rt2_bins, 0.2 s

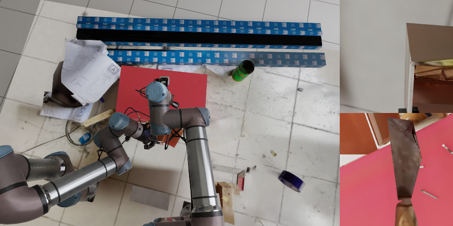R 559 -31 234, 16 -11 -98, 28 96 -6, 24. L 353 -21 133, -11 -55 -82, 98 7 -18, 5. Camera 325 -96 1211, 18 4 -98, 26 -97 0

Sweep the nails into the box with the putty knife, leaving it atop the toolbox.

0 128 128 128 128 128 128 255 128 128 128 128 128 128 255
